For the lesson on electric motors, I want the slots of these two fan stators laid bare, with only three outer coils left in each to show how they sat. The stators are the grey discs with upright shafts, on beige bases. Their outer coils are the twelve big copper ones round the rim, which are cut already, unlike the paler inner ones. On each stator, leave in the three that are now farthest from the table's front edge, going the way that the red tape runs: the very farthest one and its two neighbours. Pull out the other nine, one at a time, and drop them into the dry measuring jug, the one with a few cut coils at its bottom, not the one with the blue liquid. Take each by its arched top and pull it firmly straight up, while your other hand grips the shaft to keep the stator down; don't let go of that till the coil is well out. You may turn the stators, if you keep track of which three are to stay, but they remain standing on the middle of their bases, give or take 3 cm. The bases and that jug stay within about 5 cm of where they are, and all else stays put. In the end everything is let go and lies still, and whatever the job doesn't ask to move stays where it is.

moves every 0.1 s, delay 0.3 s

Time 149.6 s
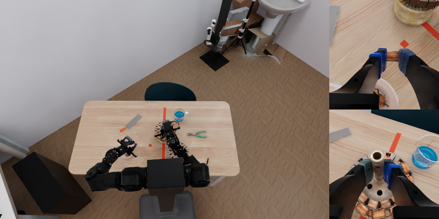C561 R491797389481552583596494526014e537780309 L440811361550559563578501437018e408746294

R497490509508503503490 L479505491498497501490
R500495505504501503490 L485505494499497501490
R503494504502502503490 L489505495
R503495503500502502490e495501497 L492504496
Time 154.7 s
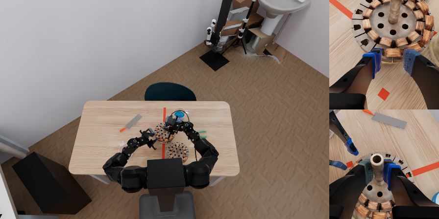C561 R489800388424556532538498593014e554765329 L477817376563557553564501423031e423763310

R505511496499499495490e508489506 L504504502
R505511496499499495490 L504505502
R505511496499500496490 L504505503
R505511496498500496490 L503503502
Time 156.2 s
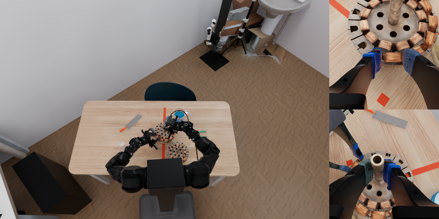C561 R489800388424557531536497593014e555763330 L479819378562558553564501423031e426765312

R504510496498500497490e505493503 L501503500
R504510496498500497490e506492504 L501503499
R505510496499500496490 L501502498500501501470
R505510495499500496490 L501502498500501501470
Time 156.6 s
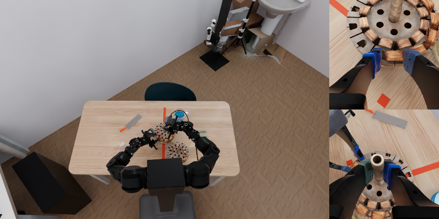C561 R489800388424557532537497593014e555762331 L479821378563557553564501423031e427765313

R504510495498500496490 L500502499500500501483
R505510496498500497490 L499502500500499501484
R505511495498500497490 L501497502501499499484
R505511495498499496490 L502492504502499498484
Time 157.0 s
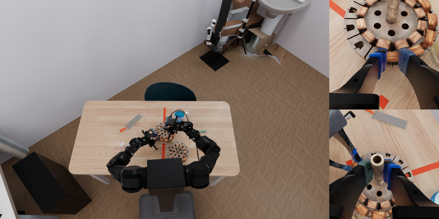C561 R489800388424557532537497593014e556761331 L480821378564557552563500422018e427765313

R507514494498499495490 L505484508504498495490
R508516494497499494490 L509478510505499491490
R508516494497500494490 L509472510505499491490
R507516494498500494490 L507466510505499492490
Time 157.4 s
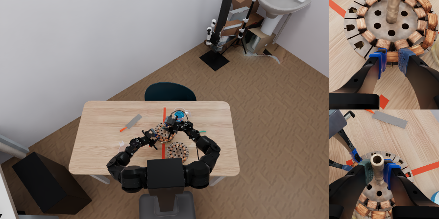C561 R489800388424557532537497593014e556761332 L480821378564557552563501422018e427765313

R506513495498500496490 L495466503504498495490
R504509496499500497490 L476483490500497501490
R504510496499500497490 L463494486498495503490
R504510496498500497490 L462502483497495503490
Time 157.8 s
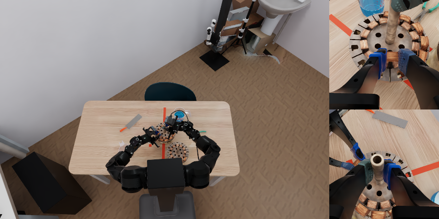C561 R489800388424557531536497593014e556761332 L482810380568548556563500423018e424763311

R504510496498500497490 L462505483497495503490
R504510496498500497490 L463505483497495503490
R504510496498500497490 L464504483498495503490
R505510496498500497490 L464504483498495503490
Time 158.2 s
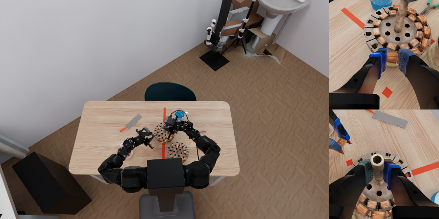C561 R489800388424557531536497593014e556761332 L469809375562552559568500427018e417758305

R505510496498500497490 L464504482497495503490
R504510496498500497490 L463504483497495502490
R504510496498500497490 L463504483497495502490
R504510496498500497490 L463504483497495503490
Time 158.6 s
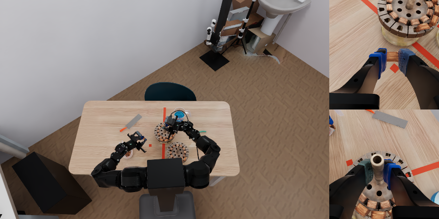C561 R489800388424557531536497593014e556761332 L456810369556556561573501432018e412753299

R504510496498500497490 L463505483497495503490
R505510496498500497490 L463504483497495503490
R505510496498500497490 L476503489498497502490
R504510496499500497490 L479503490498497501490
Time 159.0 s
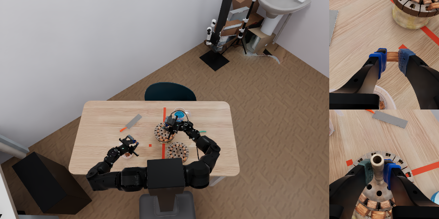C561 R489800388424557531536497593014e556761332 L443811363551559563577501437018e408747295

R504510496499500497490 L479503491498497501490
R504510496498500497490e503496502 L477505489498497502490
R504510496498500497490e503496502 L485503493
R504510496498500497490 L490504494
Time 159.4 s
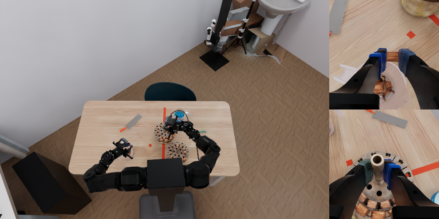C561 R489800388424557531536497593014e556760332 L434813359547561564580501440018e407744293

R504510496498500497490 L491505495499499500490
R504510496498500497490 L490506495
R504510496498500497490 L493506495
R504510496498500497490 L496504496
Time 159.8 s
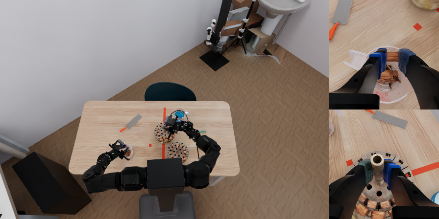C561 R489800388424557531536497593014e556760332 L428814357544562565581502442018e407743292

R504510496498500497490 L499505497
R504510496498500497490 L499506497
R504510496499500497490 L499508498
R504510496498500497490 L500507498
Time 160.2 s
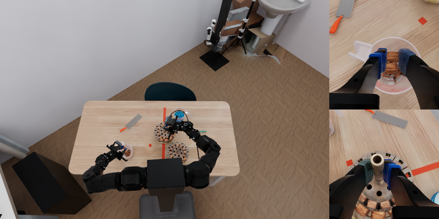C561 R489800388424557531536497593014e556760332 L426815356543563565582503442018e407743292

R504510496498500497490 L501504499
R504510496498500496490
R504510496498500496490
R504510496498500497490
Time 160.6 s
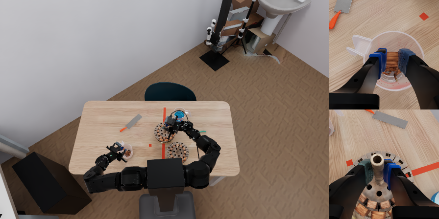C561 R489800388424557531536497593014e556760332 L425818355543563564582502442018e407745292

R504510496498500497490
R504510496498500497490
R504510496498500497490
R504510496498500497490
R504510495498500497490 L500500500500499500515
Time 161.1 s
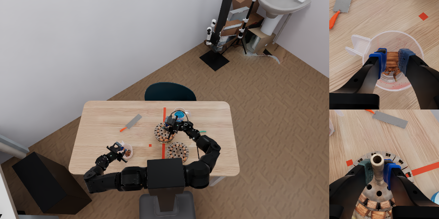C561 R489800388424557531536497593014e556760332 L425818355544563564582502442018e408745292

R504510496498500497490 L500501500500499500515
R504510496498500497490 L505495501500499500512
R504510496498500497490 L510488503
R504510496498500497490 L522488504500498499500
R504510496499500497490 L526492507501496500500
R504510496498500497490 L534497506500497498500
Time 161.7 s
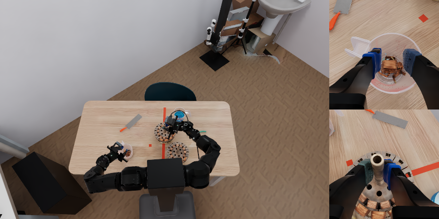C561 R489800388424557531536497593014e556760332 L428817356544562564582501443031e407745292

R504510496498500497490 L536499507500497498500
R504510496498500497490 L538500508501496498500
R504510495498500496490 L539499509501496497500
R504510496498500496490 L539499508501497497500
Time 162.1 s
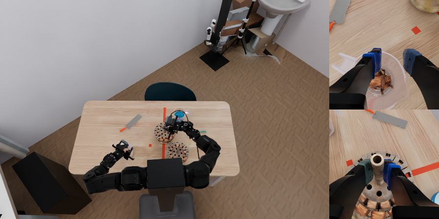C561 R489800388424557531536497593014e556759332 L438815359539563567585503448031e408745292

R504510496498500497490 L538499509501497498500
R504510496498500497490 L538499509501497498500
R504510496498500497490 L540499509501497497500
R504510496498500497490 L540498509501497497500
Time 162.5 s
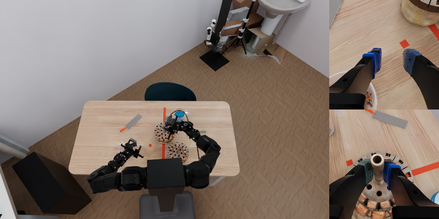C561 R489800388424557531536497593014e556759332 L451816362536562570588502453031e411752293

R504510496498500497490 L540498509502497498500
R504510496498500497490 L539498509502497498500
R504510496498500497490 L539498508501497497500
R504510496498500497490 L526498506501498498500
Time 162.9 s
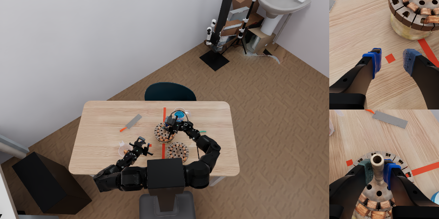C561 R489800388424557531536497593014e556759332 L464816366532560573591502458031e416759296

R504510496498500497490 L522499506501498498500e516514503
R504510496498500497490 L520502506
R504510496498500497490 L522502506500497499500
R504510496499500497490 L514501503
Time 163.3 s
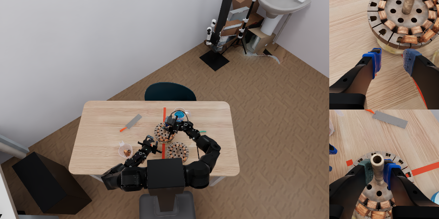C561 R489800388424557531536497593014e556759332 L476816368531558575592502461031e423766298

R504510496499500497490 L511501504
R504510496498500497490 L508504505
R504510496498500497490 L508504505500499500500
R504510496498500497490 L507503504
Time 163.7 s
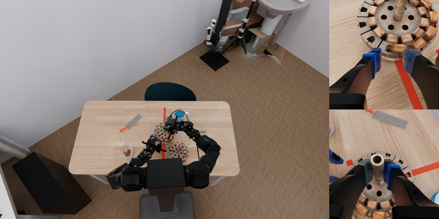C561 R489800388424557531536497593014e556759332 L482816370530558576593501463031e427770300

R504510496498500497490 L505504504
R504510496498500497490 L504505504
R504510496498500496490 L504505504
R504510496498500497490 L504504504
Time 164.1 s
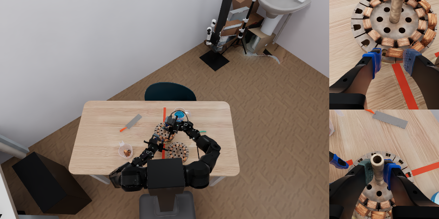C561 R489800388424557531536497593014e556759332 L484818372529558576593501464031e430771301

R504510496498500497490 L503502503
R504510496498500497490 L501500501
R504510496498500497490
R504510496498500496490
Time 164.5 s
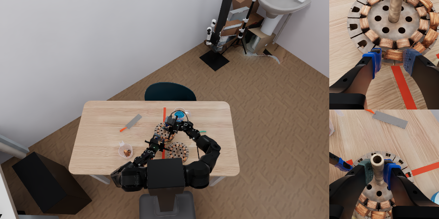C561 R489800388424557531536497593014e556759332 L485820373529558576593501464031e432772302

R504510496498500496490
R504510496498500497490
R504510496498500497490
R504510496498500497490
R504510496498500497490 L500501500
R504509496499500497490 L500503500
R504509495498500497490 L501503500
R504509496498500497490 L501503500
R504509496498500497490 L502502499500500500469
R504509496498500497490 L502501499500500500469
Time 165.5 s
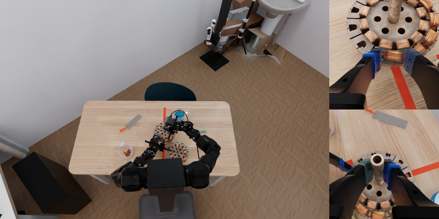C561 R489800388424557531536497593014e556759332 L485820373529558576593501464031e432772302

R504510495498500497490 L500500500500499500483
R504509495498500497490 L500500500500499500483
R504510495498500497490 L501495502501499499483
R504510495498500497490 L502491504503500499490
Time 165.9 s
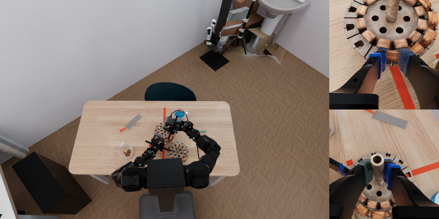C561 R489800388424557531536497593014e556759332 L486821373529558576593501464018e433772303

R506513494498500495490 L504484509507500498490
R507515494498500494490 L507477513511501497490
R507515494498500494490 L506470512510501497490
R507515494497500495490 L505463512509501497490
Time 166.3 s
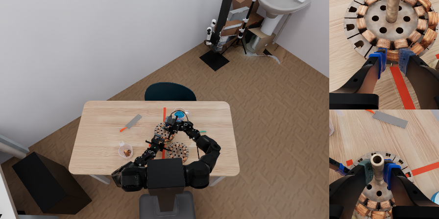C561 R489800388424557531536497593014e556759332 L486821373529558576593501464018e432772303

R505512495498500496490 L494465506507502497490
R504509496498500497490 L476484492500502500490e478489486
R498497500500500503490 L464496487497502502490e474485482
R492485503502501509490 L462503486496503502490
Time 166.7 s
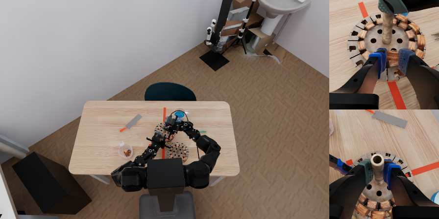C561 R489800388424557532536497593014e557759332 L488809376533547582593502462018e430771302

R487474506503501514490 L461506486496503503490
R485465510504502517490 L461505488497503503490
R486460510504506516490 L462505488497503502490
R485452510506511517490 L461505488497503502490
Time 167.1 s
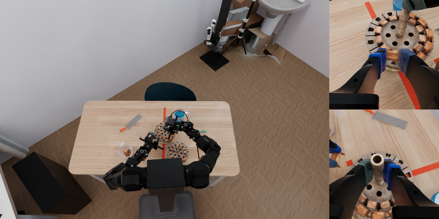C561 R489800388423555532537498593014e557760332 L475808372535551578591502458018e421765297

R486455509507516516490 L461505488497503503490
R489462509508520513490 L460506488496502503490
R493472508507521510490 L460506488496502503490
R494475508506520509490 L460506488497502503490
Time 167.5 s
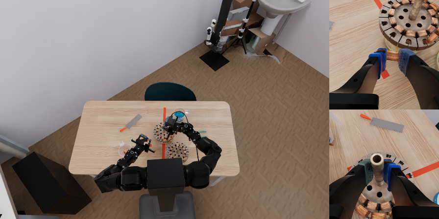C561 R488796388425550542548499588014e558761329 L463809367539554575588501453018e414757293

R493472509507520509490 L460505488497503503490
R492468512509520509490 L460505488497503503490
R491465512510519509490 L461504489497502503490
R490465511510519508490 L462504489497502503490
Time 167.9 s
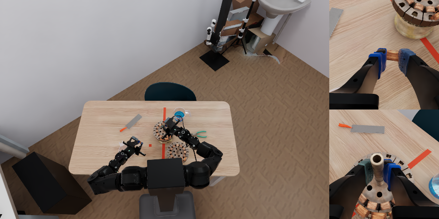C561 R489797388439551561570498572014e559764325 L451810363542556571586501449018e410750291

R492466511511519506490 L467504491497502503490
R494466512512519506490 L470504492498501503490
R495467511512519505490 L478504493498502502490
R495469510512519504490 L481505494498502502490
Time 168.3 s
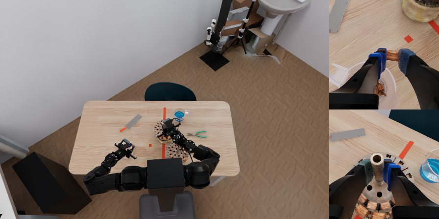C561 R490796390463551578589496545014e554768323 L436812358544560567584500445018e407744290

R494469509512516504490e465522484 L485505496
R494470510511514506490 L488505497
R494484507507508506490 L492506497
R493495505505503505490e481509487 L494506498
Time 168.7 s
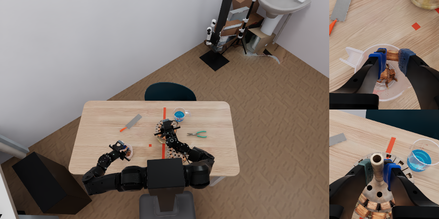C561 R492794391485549586597492522014e547773321 L429814356544562565582501443018e407743290

R497499503503501504490e486508486 L497505498
R501494503502502504490 L498504499
R500493502501501503490 L499503499
R500495501501500502490e492503492 L499503500
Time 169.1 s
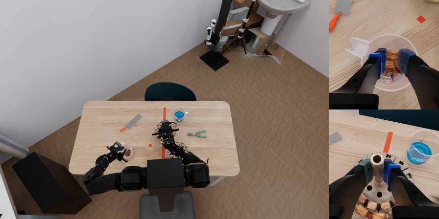C561 R491799389490553584599495515014e539778315 L426816355543563565583502444018e407744290

R499498500500500502490e489504490 L500502500
R499498499500502502490 L500502500
R498500498499501502490 L500503500
R498502498498500502490 L500503500
